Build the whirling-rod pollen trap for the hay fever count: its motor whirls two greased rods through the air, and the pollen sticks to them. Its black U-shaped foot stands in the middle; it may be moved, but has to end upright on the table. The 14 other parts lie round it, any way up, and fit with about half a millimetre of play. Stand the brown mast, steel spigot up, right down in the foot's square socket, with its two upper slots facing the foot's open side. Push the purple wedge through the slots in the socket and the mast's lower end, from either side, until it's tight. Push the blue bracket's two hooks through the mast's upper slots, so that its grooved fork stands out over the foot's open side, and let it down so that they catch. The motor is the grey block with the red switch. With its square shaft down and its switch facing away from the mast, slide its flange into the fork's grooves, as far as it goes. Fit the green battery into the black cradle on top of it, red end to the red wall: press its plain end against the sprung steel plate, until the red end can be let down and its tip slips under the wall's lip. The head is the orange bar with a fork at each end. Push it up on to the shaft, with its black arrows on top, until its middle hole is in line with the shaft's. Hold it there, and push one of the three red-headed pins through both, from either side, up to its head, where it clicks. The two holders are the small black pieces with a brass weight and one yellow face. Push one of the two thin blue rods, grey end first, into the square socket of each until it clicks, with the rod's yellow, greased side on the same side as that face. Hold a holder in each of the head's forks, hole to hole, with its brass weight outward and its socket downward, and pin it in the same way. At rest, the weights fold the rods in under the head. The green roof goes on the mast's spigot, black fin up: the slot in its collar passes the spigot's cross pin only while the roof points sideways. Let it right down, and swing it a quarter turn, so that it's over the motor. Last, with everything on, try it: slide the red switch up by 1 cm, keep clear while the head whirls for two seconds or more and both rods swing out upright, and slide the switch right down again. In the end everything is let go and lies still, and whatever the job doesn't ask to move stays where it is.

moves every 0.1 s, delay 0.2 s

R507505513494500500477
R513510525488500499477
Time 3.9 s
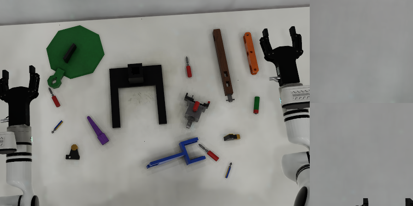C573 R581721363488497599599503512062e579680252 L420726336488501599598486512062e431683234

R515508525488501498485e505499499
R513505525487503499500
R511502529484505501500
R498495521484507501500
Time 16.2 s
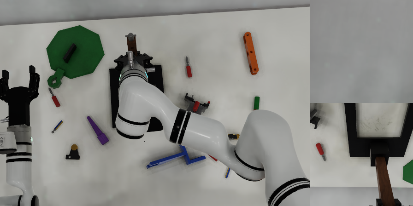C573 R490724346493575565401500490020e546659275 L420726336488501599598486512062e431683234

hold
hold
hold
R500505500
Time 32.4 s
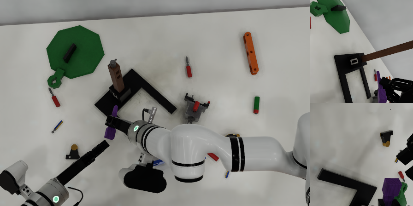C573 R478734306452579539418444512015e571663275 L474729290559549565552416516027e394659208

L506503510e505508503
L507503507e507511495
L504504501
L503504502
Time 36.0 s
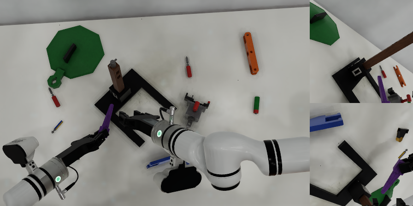C573 R488727309446571545416451476033e585658276 L473738300560553560572431489013e396661223

R503513519515489496500 L490512511510511515490
R499513517515489496500 L492512511509511514490
R496513517515489496500 L493511511509511514490e505502510
R494514515515489495500 L493511511509511514490e505503508
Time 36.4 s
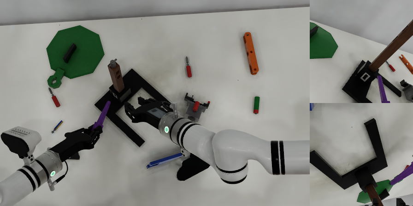C573 R490731317442564551419465452033e588660273 L468744304557557559581450470013e397660229

R493515514516490495500 L493514510509512514490
R490515513516490495500e491523481 L493514511508512514490
R490515511515491495500 L496511512508512513490
R490514509515492495500 L497510513509512513490
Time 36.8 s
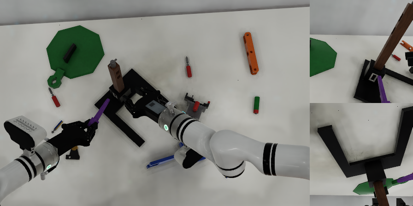C573 R488736324439557555425482436033e587664270 L465749308555560558583469454013e399661233

R488514508509494497500 L498511512508512513490e509506509
R488513507 L500510510507510511490e509506507
R490507504 L500509505505508509490
R490504504 L501504502502503504490
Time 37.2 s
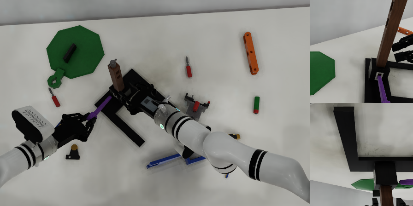C573 R484742330436550559433501426033e581673262 L462754313553563557577493436013e402662239

R492504505 L502499502
R493504504
R495503501
R495502502
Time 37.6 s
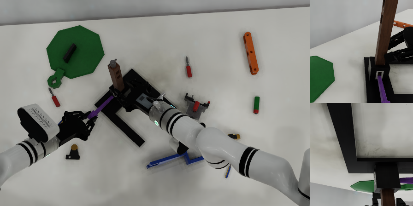C573 R481744332436550558433501426033e576675262 L463755314552564556574500432014e403662240

R495503503
R494504504 Le501504495
R494504502 Le501505494
R496502500499500500467 L500502498
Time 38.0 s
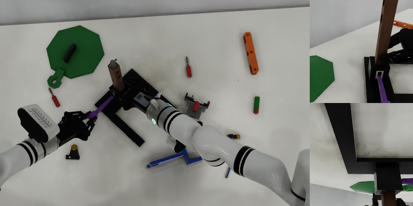C573 R480745333436550559433501426033e573676261 L463755314552564557574500433013e403663240

R498500499499500500467
R500499501500500500480
R500499501501500500481
R500500501500500500481
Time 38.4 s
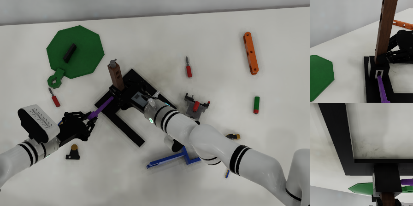C573 R479746333436551558433500426020e571676261 L463755314552565556574500432014e403663239

R500500501500501500481
hold
hold
hold
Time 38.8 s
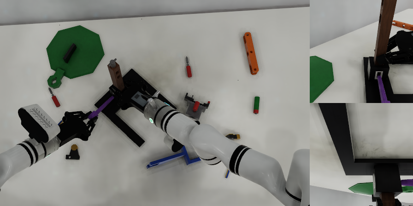C573 R479746333436550558433500426020e571676261 L463755314552564556574500432014e404664238

hold
L501501501500500499490
L503501502
L506500503
L507499504
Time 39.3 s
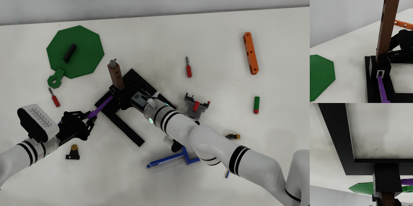C573 R479746333436550558432500426020e571676261 L462756314551565557574500433013e404664239

L506499505
L505499505
L506499506
L507500507e506505502
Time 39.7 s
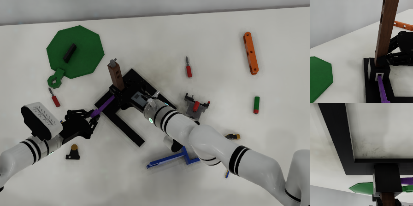C573 R479746334436550559432500426020e571676261 L465756316552564556574499433014e405665240

L507500508e506505503
L507500507
L507500507
L507499508
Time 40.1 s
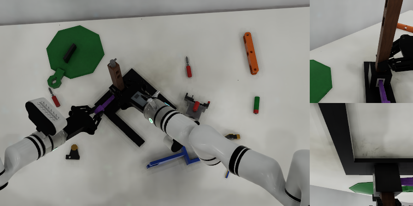C573 R479746334436550559432500426020e571676261 L467755318552564556574499433013e407666241

L506500506502500498490
L505500505503500498490
L504501504502500497490
L504501504502500497490
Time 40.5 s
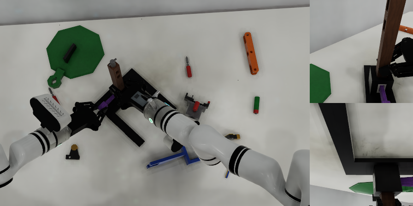C573 R479746334436550559432500426020e571676261 L469756321553563557574500432013e410667243

L505500504503500498490
L505500505503500498490
L505500505
L506500506
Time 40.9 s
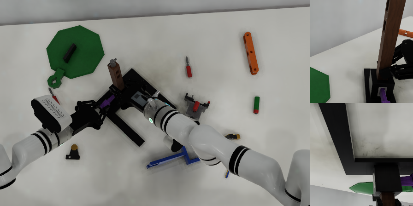C573 R479746334436550559432500426020e571676261 L471756323555559559574500432013e413670242

L506499506
L505499505
L505499504
R499500498 L504499504
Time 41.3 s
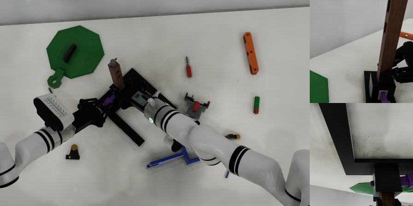C573 R479746334437550559432500427020e571676261 L473756324555558560574500432013e415671243

R499500498 L503499503
R498499498 L502499502
R498499498 L501499502
R498499498 L501499501
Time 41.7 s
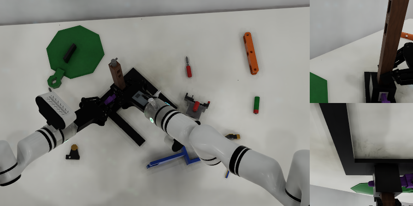C573 R479746334437550559432501427020e571676261 L473756325555558560574500432013e416671244

R498499498 L501499501
R498499499
R498499499
R498499499
R498500499
R498500499
R498500499
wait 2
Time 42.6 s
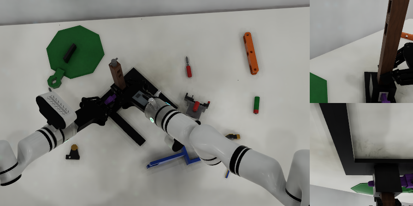C573 R480746334437550559432501427020e571676261 L474756325555558560574500432013e416671244

L500499501500500500514
L500499501500500500509
L500499501500500500506
R503500502
R504500504
R504500504
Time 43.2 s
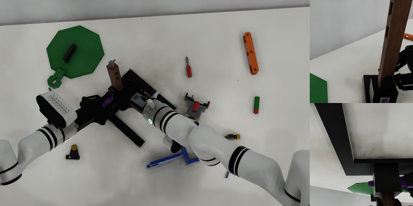C573 R478746333436550558433500426020e571676261 L474756326555558560574500432022e416671244

R504500503 L497502495
R503500503 L493503491
R503500503 L494503493
R503500503 L494502494
R502500502 L495502493
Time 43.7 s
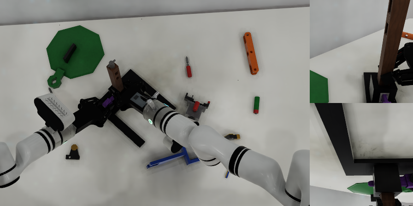C573 R478746333436550558433500426020e571676261 L473756324555558560574500432022e416671243

R502500502 L494503493
L497502496500500500479
L499501498500500500479
L499500499500501500488
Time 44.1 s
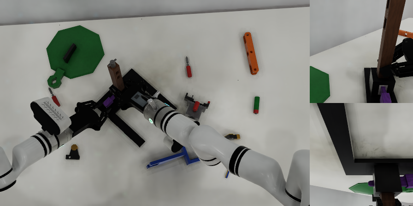C573 R479746333436550559432500426020e571676261 L470757322555558560574499433017e414671242

L499500499500500500488
L499500500500500500488
L501500501
L502500503
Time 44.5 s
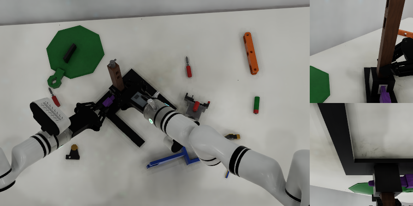C573 R479746333436550558432500426020e571676261 L470757322555558560574499432013e414671242

L503500504
L504500504
L504500504
R498500498 L504500504
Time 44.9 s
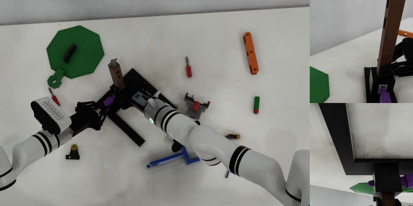C573 R479746334437550559432501427020e571676261 L471757322555558560574499432013e415672242

R497500497 L503500503
R497500497 L502500502
R497500497
R497500497
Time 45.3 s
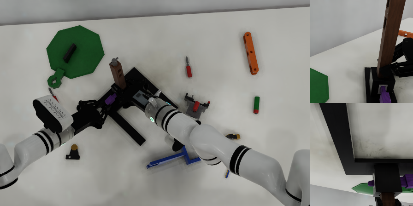C573 R480746335437550560431501427020e571676261 L472757323555558560573500432013e416672243

R497500497
R497500497
R497500497
R497500497
R498500498
R498500498
R498500498
R498500498
R498500498
R498500498
R498500498
R498500498
R498500498 L498500498
R498500498 L495500495
R498500498500499500514 L496500496
R500500500500500500513 L498500498
R501500501500500500511
R505501504
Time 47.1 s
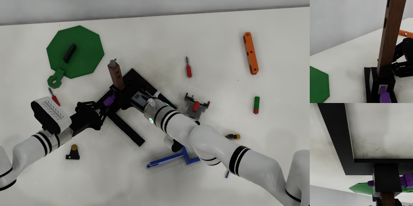C573 R478746333436550558433500426025e571676261 L471757322555558560574499432013e415672242

R505501504
R505501504
R504502503
R510497499 L501500502
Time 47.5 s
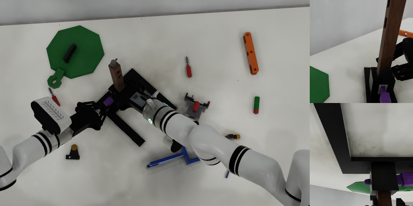C573 R478745333435550558433500425032e572676261 L471757322555558560574499432013e415672242

R516493494501502499500 L503500504
R519490493 L504500505
R518490492 L505500505
R518494488494498499495 L500498499
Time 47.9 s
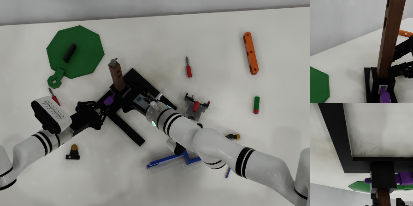C573 R481743331436550559433501426032e576674263 L471757323555558560574499432013e415672243

R518498484488496498495 L495496493
R523495484487495497500 L490495489
R524494481487495498500 L489495489
R526496479486495497500 L487491487500500500522
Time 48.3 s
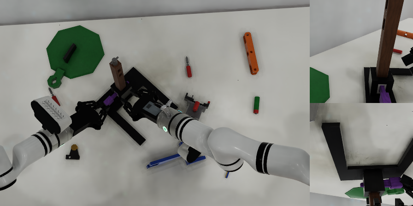C573 R486742324435556552435494425028e584668268 L471757323555558560574499432013e414671242

R527497479486495497500 L486488485500500500522
R526496480486495497500 L489493490500500501518
R527498480485495496500 L492500497
R515497491488501499500
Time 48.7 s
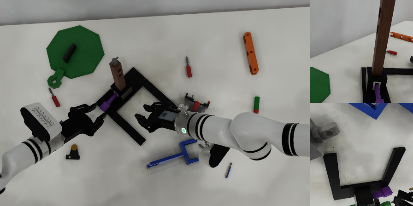C573 R497742312434568531441477423028e591650278 L467752317556557560573499432032e407668237

R504495503492507502500
R499498502491510503500
R500499501491510503500
R500499502492510503500
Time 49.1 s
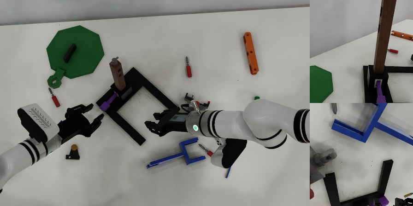C573 R502741308435573521438464430028e592642281 L465752317555558560574499432034e406667237

R500500502491510503500
R501500501491510503500
R501500501492510502500
R500500501491510503500
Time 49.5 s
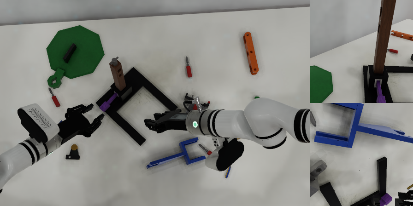C573 R501741308434572521431454444028e592642281 L466752317556558560573500432034e406667237

R500500502491510503500
R500500502491510503500
R500499501491510503500
R500499501492510503500
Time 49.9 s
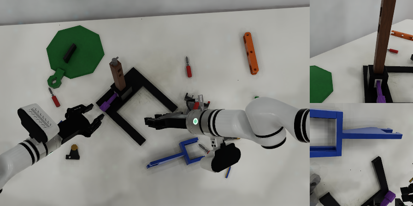C573 R502741308434572521426444463028e592642281 L466752317556558560573500432034e406667237

R500500501492510503500
R501501501491510502500
R501500501491510502500
R500500502491510503500
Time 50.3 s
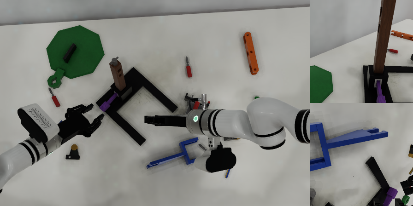C573 R502741309434572522425437481028e593642281 L465752317555558560573500432034e406667237

R501500502491510503500
R501500502491511503500
R500500501492510503500
R501500501491510503500
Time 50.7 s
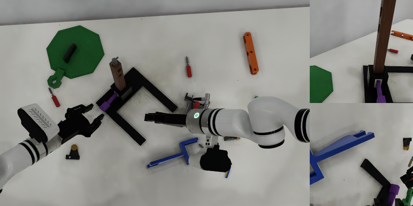C573 R502741309434572522426433501028e593642281 L465752317555558560573500432034e406667237

R501501500491510503500
R501500501492510502500
R501500502491511502500
R500500500491510503500
